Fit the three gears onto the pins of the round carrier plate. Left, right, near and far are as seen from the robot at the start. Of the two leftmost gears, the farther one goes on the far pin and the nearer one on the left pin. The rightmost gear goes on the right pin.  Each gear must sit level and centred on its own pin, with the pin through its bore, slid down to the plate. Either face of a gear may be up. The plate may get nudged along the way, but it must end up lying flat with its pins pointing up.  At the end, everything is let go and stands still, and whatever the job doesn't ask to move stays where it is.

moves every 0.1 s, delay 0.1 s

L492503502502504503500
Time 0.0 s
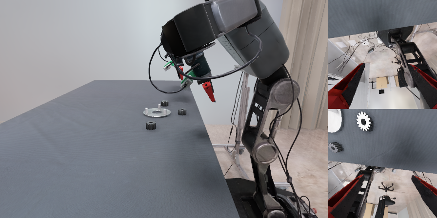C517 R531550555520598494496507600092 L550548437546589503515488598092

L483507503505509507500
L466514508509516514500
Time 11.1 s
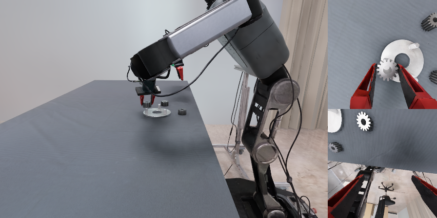C517 R531550555520598494496507600092 L483573494488591539594498533042

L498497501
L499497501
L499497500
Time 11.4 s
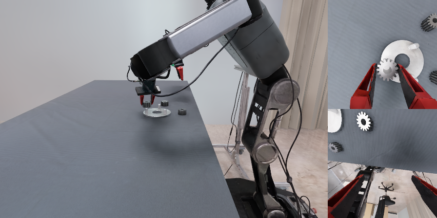C517 R531550555520598494496507600092 L483572494488591540594498533042

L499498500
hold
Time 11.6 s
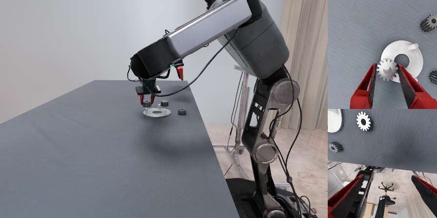C517 R531550555520598494496507600092 L483572494487591540594499533042

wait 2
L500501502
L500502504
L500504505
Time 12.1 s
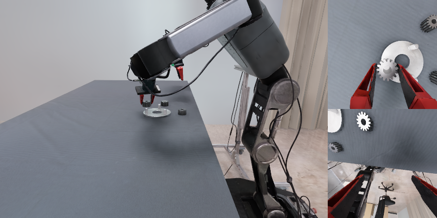C517 R531550555520598494496507600092 L482572494487591540594499533042

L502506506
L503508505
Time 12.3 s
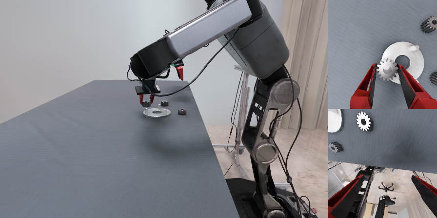C517 R531550555520598494496507600092 L482572495487591540594500533042

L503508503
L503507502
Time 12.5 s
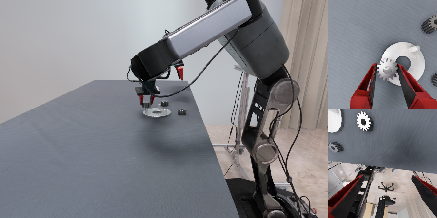C517 R531550555520598494496507600092 L482574495487591540594500533042

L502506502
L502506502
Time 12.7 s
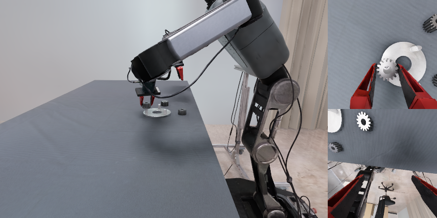C517 R531550555520598494496507600092 L482575495487591540594500533042

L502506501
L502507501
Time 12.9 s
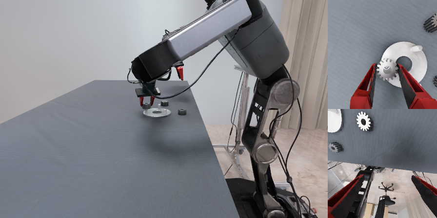C517 R531550555520598494496507600092 L482575496487591540594500533042

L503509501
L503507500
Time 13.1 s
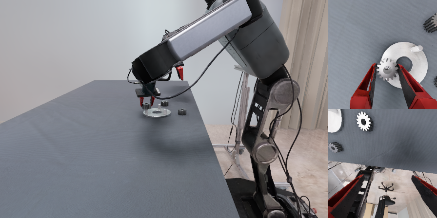C517 R531550555520598494496507600092 L482576496486591540595500532042

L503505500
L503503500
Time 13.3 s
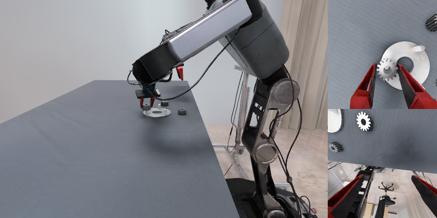C517 R531550555520598494496507600092 L482577496486591540594500533042

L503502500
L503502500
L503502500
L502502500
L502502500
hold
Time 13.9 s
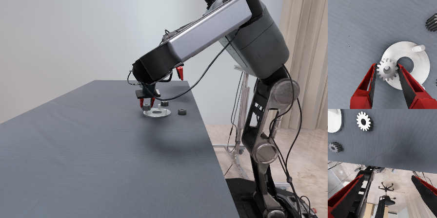C517 R531550555520598494496507600092 L482577496487591540594500533042

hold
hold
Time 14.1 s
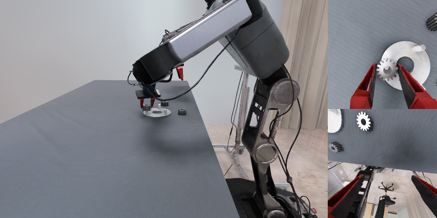C517 R531550555520598494496507600092 L482577496487591540594500533042

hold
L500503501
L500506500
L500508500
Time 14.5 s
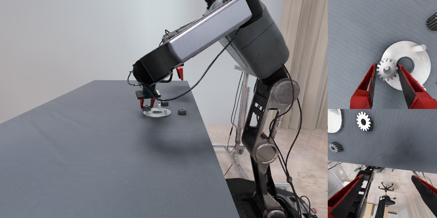C517 R531550555520598494496507600092 L483578496487591539594499533042

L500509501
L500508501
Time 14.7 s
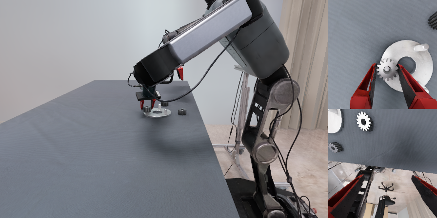C517 R531550555520598494496507600092 L483580495487591539594499533042

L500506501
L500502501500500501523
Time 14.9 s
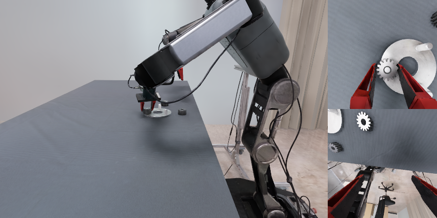C517 R531550555520598494496507600092 L483581496487591539594499533042

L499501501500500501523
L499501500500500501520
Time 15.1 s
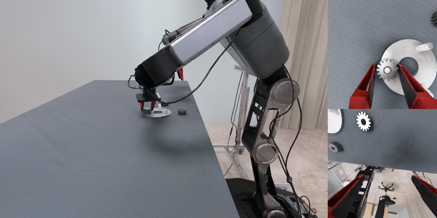C517 R531550555520598494496507600092 L483581496487591540595499533060

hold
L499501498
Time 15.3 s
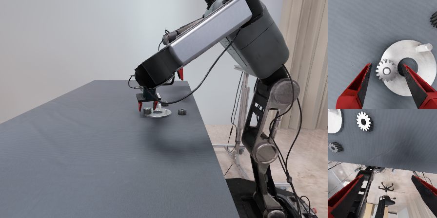C517 R531550555520598494496507600092 L483581496487591540595499533064

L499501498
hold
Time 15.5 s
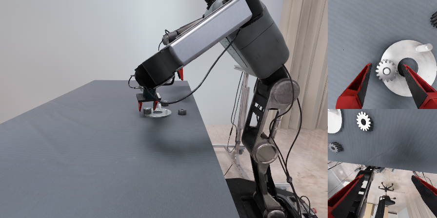C517 R531550555520598494496507600092 L483581496487591540595500533064

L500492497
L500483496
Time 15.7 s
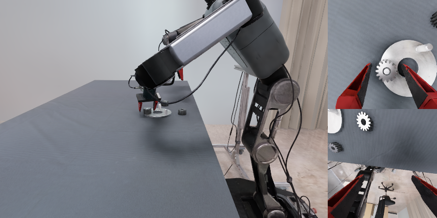C517 R531550555520598494496507600092 L484581496487591540595500532064

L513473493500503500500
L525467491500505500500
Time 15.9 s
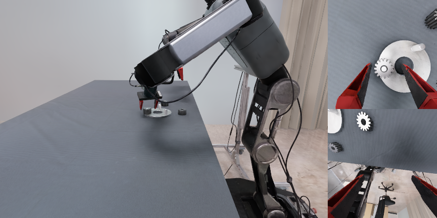C517 R531550555520598494496507600092 L486576496487591540595500531064

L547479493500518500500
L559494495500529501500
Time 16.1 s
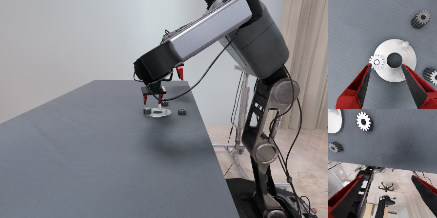C517 R531550555520598494496507600092 L494570495491590542598501520064

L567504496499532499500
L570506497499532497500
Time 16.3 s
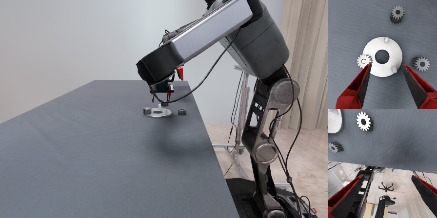C517 R531550555520598494496507600092 L506571494500591542600502497064

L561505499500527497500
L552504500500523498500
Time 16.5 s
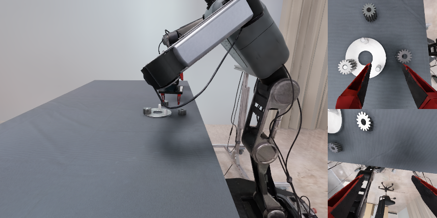C517 R531550555520598494496507600092 L518572493509591541597501477064

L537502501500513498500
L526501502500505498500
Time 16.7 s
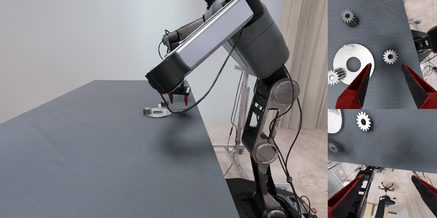C517 R531550555520598494496507600092 L525572493514591539594500466064

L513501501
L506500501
